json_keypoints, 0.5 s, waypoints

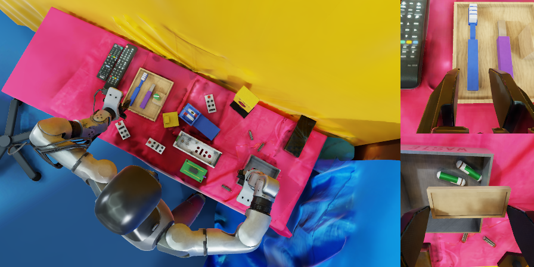R 286 -221 90, 6 3 -100, -18 98 1, 71. L 227 315 76, 71 15 -69, 21 -98 1, 28. Camera 184 -74 1131, 11 8 -99, 62 -78 0
{"right": {"points": [278.4, -224.4, 209.4, 294.1, -266.1, 89.0, 277.4, -176.5, 90.3]}, "left": {"points": [141.3, 297.6, 158.4, 231.6, 292.1, 76.0, 221.6, 338.7, 75.8]}}

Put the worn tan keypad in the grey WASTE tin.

{"right": {"points": [279.7, -241.0, 200.4, 292.5, -264.3, 80.7, 283.8, -214.1, 80.8]}, "left": {"points": [141.3, 297.7, 158.4, 231.5, 292.2, 76.0, 221.6, 338.8, 75.8]}}
